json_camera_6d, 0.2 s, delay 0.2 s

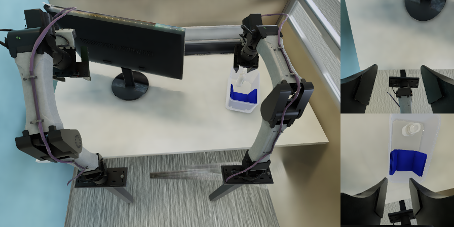R 321 -197 875, 13 9 99, 99 7 -14, 44. L -337 -129 697, -4 0 100, 100 -3 4, 87. Camera 870, 2 -51 -86
{"right": {"position": [0.321, -0.197, 0.875], "rotation": [0.085, -0.993, 0.080, 0.987, 0.073, -0.141], "gripper": 0.044}, "left": {"position": [-0.337, -0.129, 0.697], "rotation": [-0.034, -0.999, -0.004, 0.999, -0.034, 0.038], "gripper": 0.087}}

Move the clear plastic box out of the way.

{"right": {"position": [0.315, -0.221, 0.896], "rotation": [0.125, -0.992, 0.032, 0.973, 0.116, -0.198], "gripper": 0.044}, "left": {"position": [-0.337, -0.129, 0.697], "rotation": [-0.034, -0.999, -0.004, 0.999, -0.034, 0.038], "gripper": 0.087}}
